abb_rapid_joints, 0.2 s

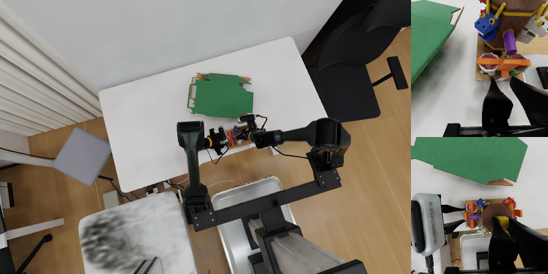R joints 63 114 -57 -38 33 99, 230 -22 145, 36 -2 -93, -5 -100 0, 19. L joints -14 141 -42 66 -46 11, 236 86 40, 2 -69 -72, -100 -2 0, 32. Camera 42 257 1255, 20 -6 -98, -29 -96 0
T_ROB_R: MoveAbsJ [63.1,114.5,-57.2,-38.3,33.5,98.6], vmax, fine, tool0;
T_ROB_R: g_MoveTo 19.0;
T_ROB_L: MoveAbsJ [-14.1,140.6,-42.0,66.1,-45.6,11.2], vmax, fine, tool0;
T_ROB_L: g_MoveTo 32.2;

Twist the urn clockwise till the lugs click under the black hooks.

T_ROB_R: MoveAbsJ [63.1,114.6,-56.8,-38.6,32.8,97.6], vmax, fine, tool0;
T_ROB_R: g_MoveTo 0.3;
T_ROB_L: MoveAbsJ [-14.1,140.6,-41.9,66.6,-45.6,11.4], vmax, fine, tool0;
T_ROB_L: g_MoveTo 33.7;
